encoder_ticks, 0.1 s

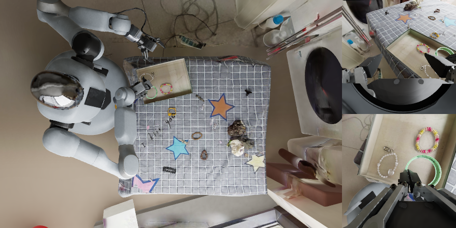R joints 12 82 -84 112 119 -18 61, 282 159 46, 27 32 -91, 76 -64 0, 5. L joints 121 -69 -70 -137 -26 28 27, 295 335 156, 79 -20 -59, -25 -97 -1, 98. Camera 365 46 1979, 5 1 -100, 94 33 5
2183,2981,1091,3321,3398,1849,2745,5,3424,1259,1255,488,1748,2370,2361,98

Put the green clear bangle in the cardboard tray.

2148,2981,1088,3296,3364,1840,2739,0,3424,1259,1255,488,1748,2370,2361,98
